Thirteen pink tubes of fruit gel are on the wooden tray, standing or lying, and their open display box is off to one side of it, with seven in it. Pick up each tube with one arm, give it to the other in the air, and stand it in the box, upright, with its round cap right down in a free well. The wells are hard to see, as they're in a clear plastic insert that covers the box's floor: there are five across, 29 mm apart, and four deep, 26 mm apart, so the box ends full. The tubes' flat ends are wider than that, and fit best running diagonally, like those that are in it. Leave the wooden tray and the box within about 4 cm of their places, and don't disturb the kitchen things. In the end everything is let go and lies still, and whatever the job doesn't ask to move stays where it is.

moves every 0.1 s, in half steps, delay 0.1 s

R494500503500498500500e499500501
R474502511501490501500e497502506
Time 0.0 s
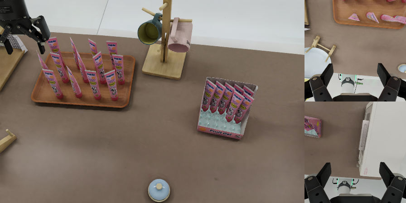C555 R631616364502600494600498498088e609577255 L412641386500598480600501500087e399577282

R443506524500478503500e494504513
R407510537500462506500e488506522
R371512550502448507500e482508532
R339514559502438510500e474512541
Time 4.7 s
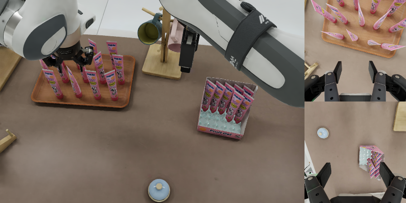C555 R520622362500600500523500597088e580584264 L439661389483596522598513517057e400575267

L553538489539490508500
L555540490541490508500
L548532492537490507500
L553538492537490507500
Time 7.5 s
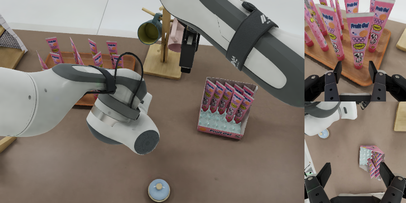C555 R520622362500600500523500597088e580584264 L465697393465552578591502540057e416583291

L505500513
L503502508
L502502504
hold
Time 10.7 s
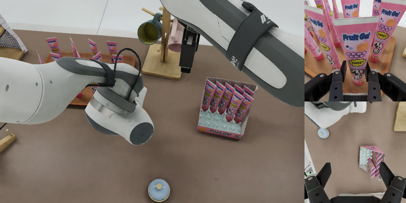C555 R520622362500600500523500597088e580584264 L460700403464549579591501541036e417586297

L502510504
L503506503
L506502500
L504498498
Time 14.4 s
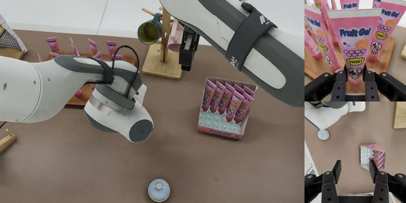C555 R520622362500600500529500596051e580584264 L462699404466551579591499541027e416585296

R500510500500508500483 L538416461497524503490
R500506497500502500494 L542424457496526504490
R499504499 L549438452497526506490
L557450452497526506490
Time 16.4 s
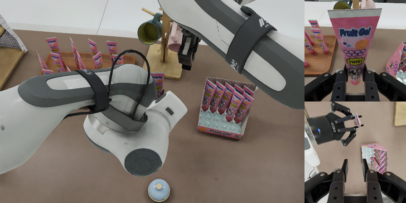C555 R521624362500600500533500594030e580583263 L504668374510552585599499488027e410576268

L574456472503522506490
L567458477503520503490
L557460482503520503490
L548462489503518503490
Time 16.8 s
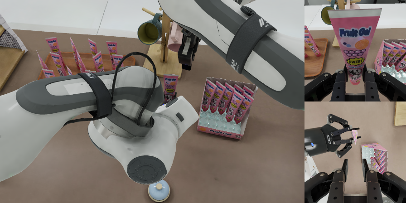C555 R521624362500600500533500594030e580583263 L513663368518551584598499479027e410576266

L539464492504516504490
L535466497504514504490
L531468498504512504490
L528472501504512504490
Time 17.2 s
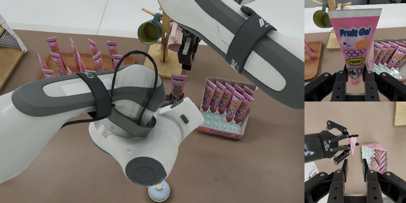C555 R521624362500600500533500594030e580583263 L518660365524551583596500472027e409576265

L524474503503510503490
L520474505503512503490
L517470508506512503490
L515468511506514503490
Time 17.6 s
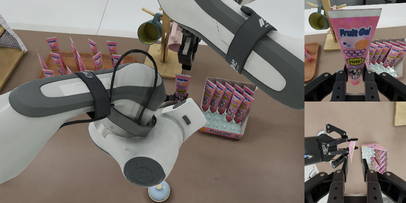C555 R521624362500600500533500594030e580583263 L520658363528551582595500468027e409576264

L509472514506510503490
L505476518506508503490
L504482520506506503490
L504484520506506505490
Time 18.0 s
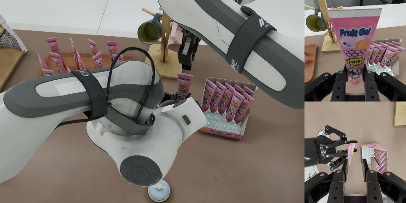C555 R521624362500600500533500594030e580583263 L521656363530551581594499465027e409576263

L502486518506504505490
L502486518504504504490
L504486517504504501490
L505490513
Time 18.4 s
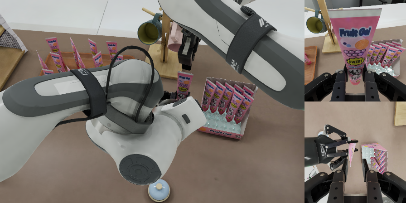C555 R521624362500600500533500594030e580583263 L521655364530550581593501464027e408576263

L506496508
L506500503
L506504500
L504506498
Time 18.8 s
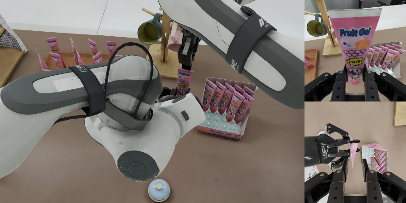C555 R521624362500600500533500594030e580583263 L521653365531549582593502463027e408576264

L504506498
L504506498
L504506498
L503506500
L503506500
L503506500
L503504500
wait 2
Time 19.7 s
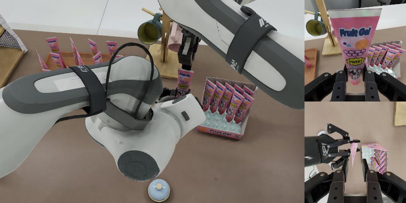C555 R521624362500600500533500594030e580583263 L521654365531549581593502463027e409576264

L503498500
L503498500
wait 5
R497506497503496500500
R495512493506490500500
R494520489506488500500
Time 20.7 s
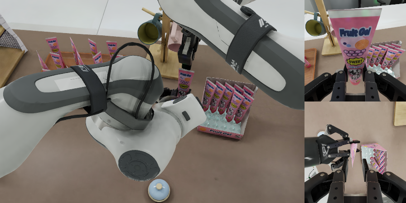C555 R520624362500600501533499594030e580583263 L522654365532549581593501463027e409576264

R495528482503486500500
R500530479500488503500
R506528478499490504500
R509524478497492503500
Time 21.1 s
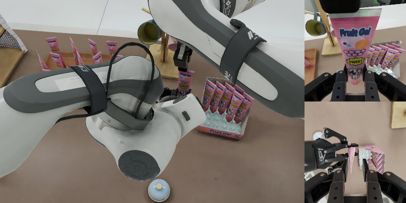C555 R518627363502600504531496595030e580583262 L522654365532549581593501463027e409576264

R510522477497492503500
R507520477497492503500
R506520478497492503500
R505518480497492503500
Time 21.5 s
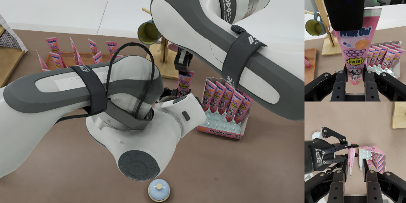C555 R519630363501600504531496595030e581582261 L522654365532549581593501463027e409576264

R505514480497494503482
R505508480497494503482
R505504480497494503483
R506502481497494503500
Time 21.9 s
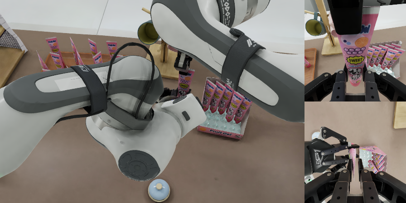C555 R519632363501600503530496595014e582582261 L522654365532549581593501463027e409576264

R506502484499494504500
R506502484497494503500
R506502484497494503500
R505502486499494501500
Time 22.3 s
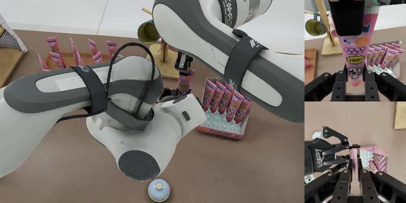C555 R519632362501600503530497595012e583581260 L522654365532549581593501463027e409576264

R504500493
hold
hold
R497502500500500500488 L497498503
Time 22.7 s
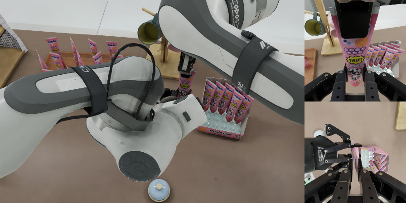C555 R520632360500600503528497596012e585580259 L522654365532549581593501463027e409576264

R497502500500500500488 L497498503
R497502500500500500488 L497498503
R499502499499500499495 L497498503
R499502499499500499495
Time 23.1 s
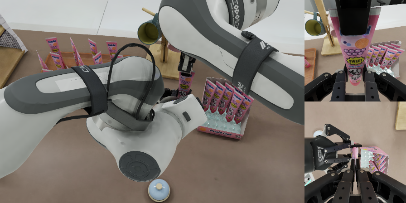C555 R520632361499600503527497596005e585580259 L522654365532549581593501463027e409576264

R499502499499500499495
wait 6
L499498501500500500530
L499498501500500500530
L499498501500500500530
R497500506 L499500499499500501520
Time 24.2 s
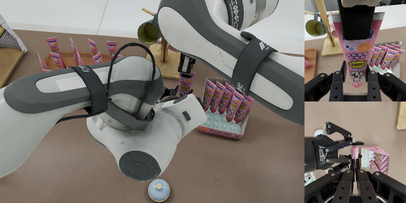C555 R520632359500600502527498596005e585580259 L522654365531549582593501464043e409576264

R499494513 L500506494499500501507
R501492514 L500506492
R501490514 L500506492
R501492514 L500506492
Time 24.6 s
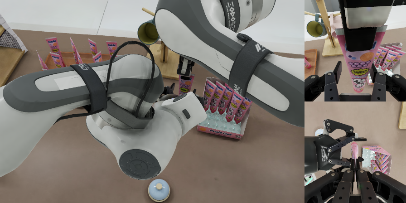C555 R520633359501600501527498596005e584581259 L522653366531548582593501464057e409576265

R501494511 L500506492
R499498507 L500506492
R497500503 L500506494
R496502502 L498506496
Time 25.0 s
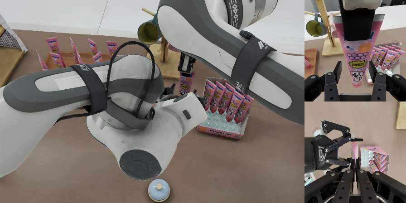C555 R520632360500600503527497596005e584581259 L522653365531549582593501464057e409576264

L497504497
hold
hold
hold
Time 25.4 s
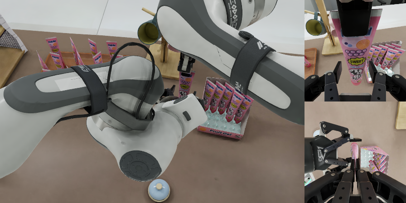C555 R520632361500600503527497596005e584581259 L522654365531549581593501464057e409576264

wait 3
R502500504 L495492490
R505500513 L492486479
R520508526499506501495 L479480470
R534516539499510501495 L463474464503496500500
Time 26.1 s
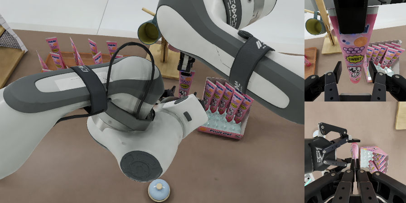C555 R520632361500600503528497596005e584581260 L522654364531550581593501464057e408576264

R554532541500520500495 L444488487503488500500
R567544536499526499495 L431506513500482500500
R565548524499528499495 L432520530500480500500
R566552514499532499495 L434534549499478499500
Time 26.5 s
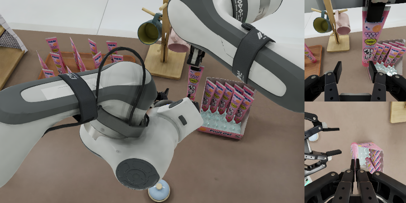C555 R528635368501600503535497594005e584582262 L516654362526550583595503469057e406576259

R567554507500536500495 L436540561498478496500
R571556502500538500495 L440546567497476494500
R556544494500530500495 L462538554498482493500
R560542490500528500495 L466542558498484493500
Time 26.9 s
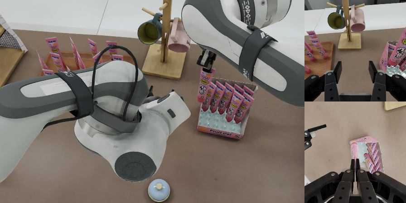C555 R537643373503600502549497587005e585581262 L505659369515551585598504480057e406576260

R566540490501530499495 L465546563498482493500
R575544492501534499495 L460550571501480493500
R565536488500528497495 L473540562501484493500
R562540488501526496495 L473542565501484493500
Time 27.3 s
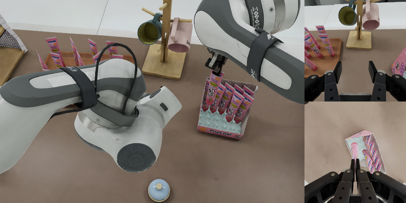C555 R545649376503600502560497580005e587581263 L498665376506552585599504490057e408576265

R559544489501526496495 L474540571501484493500
R562550491503528497495 L468542579502480491500
R552542488503522497495 L481536569502486491500
R543544488503516497495 L480540573502484491500
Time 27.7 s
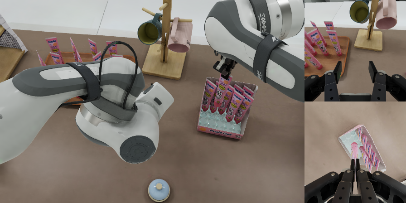C555 R553655378504600501569497572005e588581263 L490671383498552585600504500057e410577270

R532546486503512497495 L477542576504484493500
R526552486501510496495 L469546582504480493500
R520542483501508496495 L479540570504486493500
R516540485501506496495 L480542573504484493500
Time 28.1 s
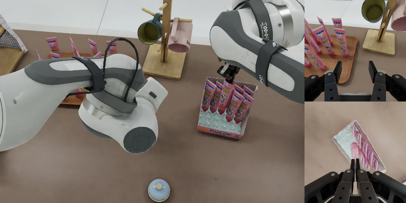C555 R557662379504600501572496569005e589581263 L484677391490552585599504510057e412578277

R512538489501506496495 L475544578505484491500
R511540494501506496495 L467548584505480491500
R510534492501504496495 L478540572505486491500
R508534494 L481542572504486493500
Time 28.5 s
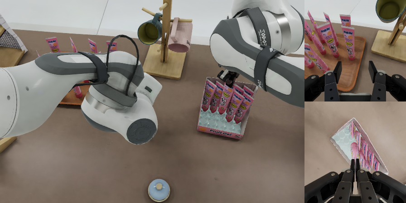C555 R557665378504600501573496568005e588581263 L478682397482552584598504518057e413580284

R507530493 L485540567507488493500
R507528493 L488536564507488493500
R505524491 L489536560507490493500
R504520490 L497526551507494493500
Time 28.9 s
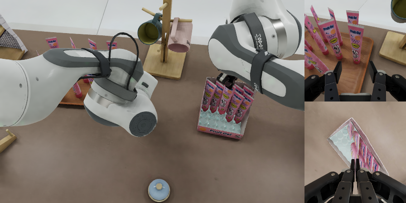C555 R558669379505600502573495568005e587582264 L472688404475552582596504527057e415583291

R504520490 L502524545507498493500
R504518490 L505522542507500493500
R504520490 L506522538507500493500
R502520489 L506522538505500494500
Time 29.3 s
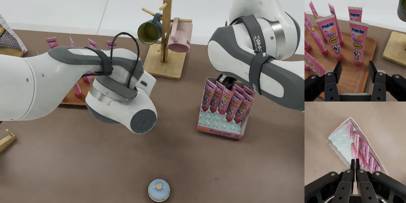C555 R558670380506600502573495568005e587582264 L471691407474552581596503529057e416585295

R502520489 L506522538505500494500
R502520489 L506522538505500494500
R501518490 L509524538507500493500
R501516490 L509520535507502493500
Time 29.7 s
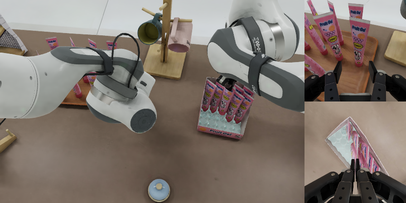C555 R559671380506600502573494568005e587582265 L470693409473552581595504529057e416586297

R501514490 L510516531505502494500
R499514489 L510510528505502494500
R499514489 L510506528505502494500
R499512489 L510506528505502494500
